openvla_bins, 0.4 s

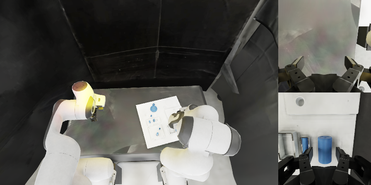R 344 272 1206, 1 53 85, 97 -21 12, 50. L -278 137 991, 0 51 86, 3 86 -51, 85. Camera 1222, -2 -52 -85

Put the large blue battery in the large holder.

128 128 128 128 128 128 150 128 128 128 128 128 128 255
